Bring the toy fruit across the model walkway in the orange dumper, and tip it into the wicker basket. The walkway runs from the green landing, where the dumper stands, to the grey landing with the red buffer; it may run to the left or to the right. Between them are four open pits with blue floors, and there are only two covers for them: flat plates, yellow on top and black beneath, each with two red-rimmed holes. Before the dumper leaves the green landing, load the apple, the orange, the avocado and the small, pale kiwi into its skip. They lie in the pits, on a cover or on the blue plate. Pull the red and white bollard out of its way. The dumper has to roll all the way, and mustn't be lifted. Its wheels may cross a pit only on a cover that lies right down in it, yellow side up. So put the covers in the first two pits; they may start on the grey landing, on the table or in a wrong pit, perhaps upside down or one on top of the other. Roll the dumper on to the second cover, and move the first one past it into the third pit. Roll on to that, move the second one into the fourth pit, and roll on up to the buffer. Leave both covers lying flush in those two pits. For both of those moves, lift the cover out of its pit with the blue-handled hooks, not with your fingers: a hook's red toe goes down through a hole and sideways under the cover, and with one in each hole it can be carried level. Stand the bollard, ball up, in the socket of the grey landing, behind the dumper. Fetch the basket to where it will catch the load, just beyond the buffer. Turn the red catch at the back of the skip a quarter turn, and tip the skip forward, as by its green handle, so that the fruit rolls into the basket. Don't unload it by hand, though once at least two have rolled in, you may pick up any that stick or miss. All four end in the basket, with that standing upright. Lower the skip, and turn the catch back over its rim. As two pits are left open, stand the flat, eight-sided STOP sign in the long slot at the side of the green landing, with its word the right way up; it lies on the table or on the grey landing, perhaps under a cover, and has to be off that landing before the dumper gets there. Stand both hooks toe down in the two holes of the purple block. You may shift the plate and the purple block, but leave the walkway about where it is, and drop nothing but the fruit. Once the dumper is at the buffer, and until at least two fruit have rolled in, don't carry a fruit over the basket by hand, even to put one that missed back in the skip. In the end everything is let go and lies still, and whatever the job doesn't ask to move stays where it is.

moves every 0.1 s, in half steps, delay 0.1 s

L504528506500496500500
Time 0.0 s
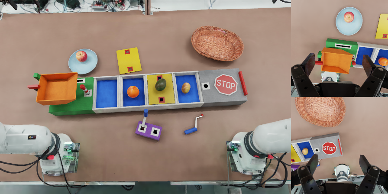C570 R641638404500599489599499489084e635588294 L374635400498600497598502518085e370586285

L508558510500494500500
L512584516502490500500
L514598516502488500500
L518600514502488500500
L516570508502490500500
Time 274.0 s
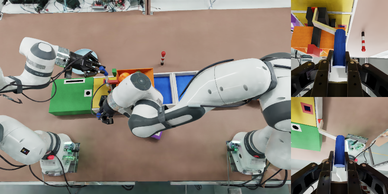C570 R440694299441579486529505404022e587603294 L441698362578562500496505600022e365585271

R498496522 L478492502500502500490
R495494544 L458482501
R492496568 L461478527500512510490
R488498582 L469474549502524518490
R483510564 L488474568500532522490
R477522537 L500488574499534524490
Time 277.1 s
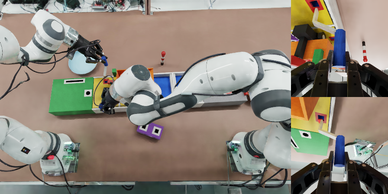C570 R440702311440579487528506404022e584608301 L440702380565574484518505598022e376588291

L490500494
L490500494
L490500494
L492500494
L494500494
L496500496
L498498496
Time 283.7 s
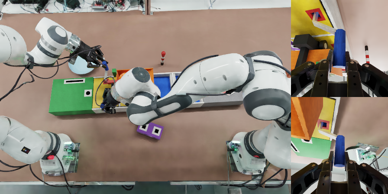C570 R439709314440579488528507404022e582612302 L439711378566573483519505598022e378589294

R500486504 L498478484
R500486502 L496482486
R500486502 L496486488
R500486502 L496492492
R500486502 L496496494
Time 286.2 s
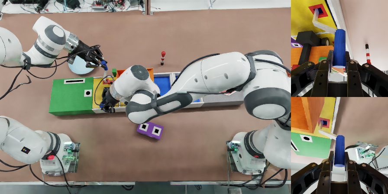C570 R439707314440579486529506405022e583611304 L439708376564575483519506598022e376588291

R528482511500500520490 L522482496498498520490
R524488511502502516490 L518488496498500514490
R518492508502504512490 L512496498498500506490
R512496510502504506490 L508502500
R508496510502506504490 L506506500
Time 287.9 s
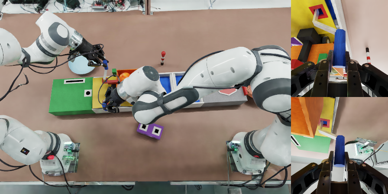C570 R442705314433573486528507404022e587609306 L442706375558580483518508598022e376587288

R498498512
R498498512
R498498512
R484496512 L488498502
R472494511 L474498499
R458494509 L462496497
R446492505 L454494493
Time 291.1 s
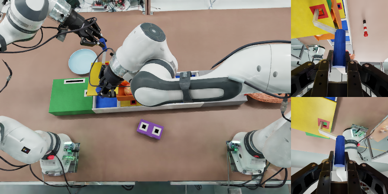C570 R452657315440579485529504404022e604593287 L452661375564575485516506599022e369585274

R590516516 L584488512500496494490
R568514516506502496490 L562488509500496494490
R556512513506500498490 L554488509500496494490
R546510513 L548486507500496494490
R542508513 L546486507500496494490
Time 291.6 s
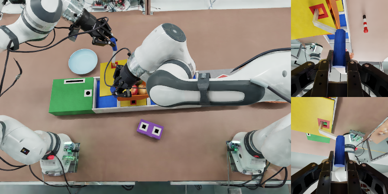C570 R464658315440579486529505404022e612588280 L463661376565575486514506599022e372585277

R538508513 L544486507502496494490
R532506513 L542486507500498494490
R528504513 L538486507
R526504513 L536486507
R526502515 L536486507500496494490
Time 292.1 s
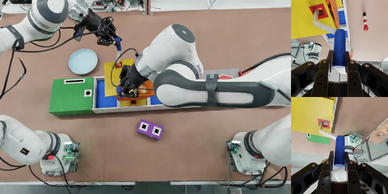C570 R470658315440579486529505404022e616587277 L467661377565575486514507599022e373585279

R526502515 L536486507502496494490
R520502512 L530486505502496494490
R514502512 L524486505
R510502510 L518486502
R506502510 L516486504
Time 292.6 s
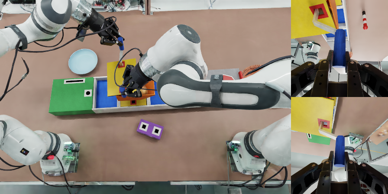C570 R472659316440579487529506404022e618587275 L470661377565575487513506599022e374586279

R506502510 L516486504
R504500510 L516486504
R504500510 L516486504
R504500510 L516486504
R504500510 L514488502
R504500510 L508492502
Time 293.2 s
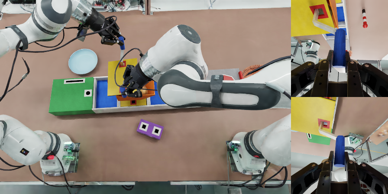C570 R472659316440579487529506404022e618587275 L472660377566574488512506599022e374586279

R504500510 L502496502
R504500508
R502500508
R500498506
R498498504
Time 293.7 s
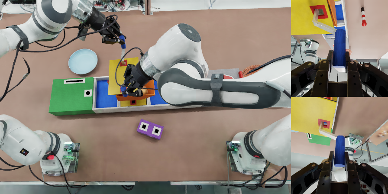C570 R473659317441579487529506405022e618587275 L472659378567574489511505599022e374586280

L500500496
L500500496
L500500496
R498498502 L500500496
R498498502 L500500496
L500500496
R498498502 L498500496
R498498502
R528500505 L528500499
R558500507 L556500501500498500490
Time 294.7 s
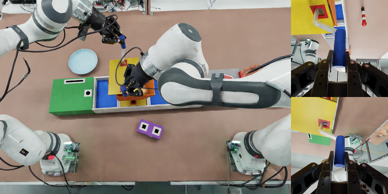C570 R473659317441579487529506405022e619587274 L472659378567573488511505599022e375586280

R570500508 L568502502
R592502510 L586504506
R604504508 L594504506498494502490
R596506506 L584502508496492502490
R600506506 L586502508496492502490
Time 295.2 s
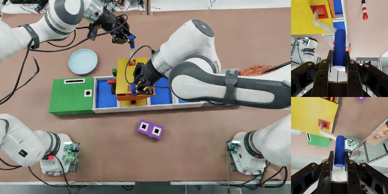C570 R486658318442580485531505405022e626586268 L486659378567573489511504599022e379587284

R602504506 L588502508498492502490
R592504508 L580502508498492502490
R594504508 L586502506498492502490
R596504506 L590502506498492502490
R586504506 L582500506498494502490
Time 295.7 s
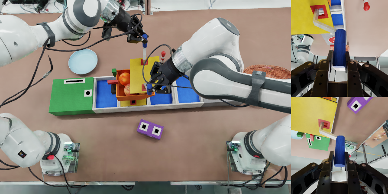C570 R502658319442580485531505405022e636586259 L501659379568573491508505600022e386589290

R590506506502504504490 L586502506498494504490
R594508506502504504490 L590504506498492504490
R582508508502504504490 L582504506500492504490
R584518508502504506490 L586514506500492504490
R584528508502504506490e545524447 L586524506500494504490
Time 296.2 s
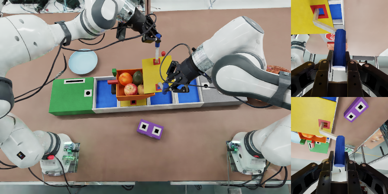C570 R518659320443581485530504405022e645589251 L515661380568573493505506600022e394593295

R564528507502502506490e533520457 L568522506500494504490
R562538507502504504490 L568532508500494502490
R564548511502504504490 L570540510502494502490
R548538511502504504490 L554530509502494502490
R538554509502504506490 L546546509
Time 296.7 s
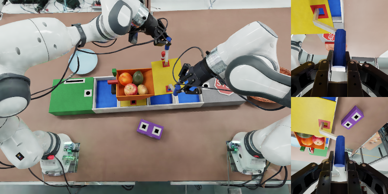C570 R530667320443581484531503405022e650591245 L527668381568573493503506600022e401597299

R528566509502504506490 L536560507
R516554508504506506490 L524546509
R508566510504506504490 L518556508
R498574510504506504490 L512564508
R492560508504504504490 L510548508
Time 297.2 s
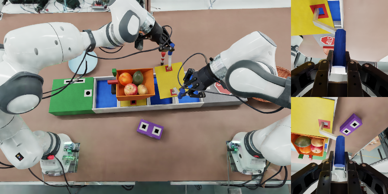C570 R536677320443580484531503405022e650592245 L530680381566575493501507600022e405601303

R482570506504504504490 L502556504
R470578505 L496560502504500496490
R456582505 L480560502504500496490
R446582505 L468558501504502496490
R440576505 L458548501506502496490
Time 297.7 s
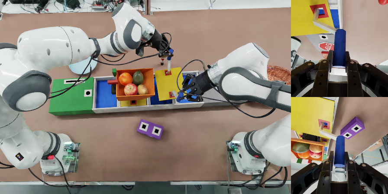C570 R534688320441579486530505405022e648590250 L529693381566574493501508600022e408603305

R440568505 L456538503506502496490
R444552505 L462526503506502496490
R446542503 L466518503506502498490
R450536503 L470514503506500498490
R454532501 L474510503506500498490
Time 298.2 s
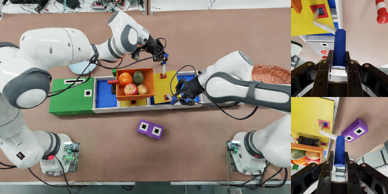C570 R528697320442580486530505405022e641587258 L524700381567574492503509600022e407604307

R458530501 L476508503508500496490
R462528501 L478508504508500498490
R464528501 L478508504508500498490
R466528501 L478508506506500498490
R468530501 L478508506506502498490
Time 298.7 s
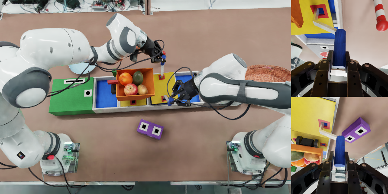C570 R525700319441580486530505405022e637586262 L522704381567574492503509600022e406604307

R472526503 L482504506506502498490
R474520501 L486500506506500498490
R476516501 L488496506506500498490
R476512501 L490496506506500498490
R476512501 L490496506508500498490
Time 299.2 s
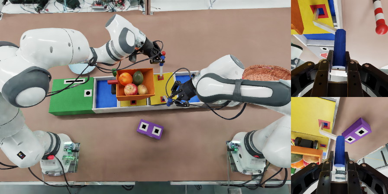C570 R524702319441580485531505405022e635586263 L521705381567574492503509600022e406604307

R478512502 L490496506508500498490
R478512502 L490496506508500498490
R478512502 L490496506506500498490
R478512502 L490496506506500498490
R478512500 L488494504
R480512500 L490494504
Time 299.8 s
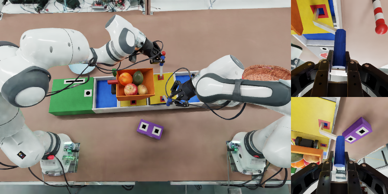C570 R523702320441579486530506405022e635586264 L520705381567574492503508600022e406604308

R486510500 L490494504
R492508502 L490494504
R494504502 L490494504
R496504502 L490494504
R496504500 L490494504
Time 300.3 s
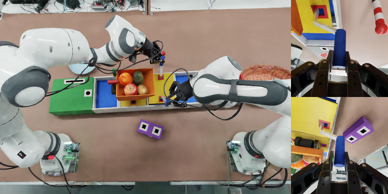C570 R522703320441580487529506405022e633585265 L520705381567574493503507600022e405604308

R496504498 L490494504
R496504498 L492492502
R496504496 L494492500
R496504496 L496494500
R496504496 L498496500
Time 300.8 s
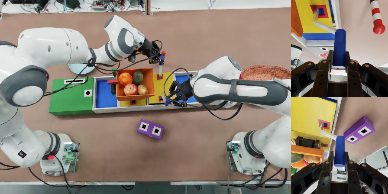C570 R522703320441580487529506405022e633585265 L519704381568573493503506600022e405603308

R496504496
R496504496
R496504496
R498502496
R498502496
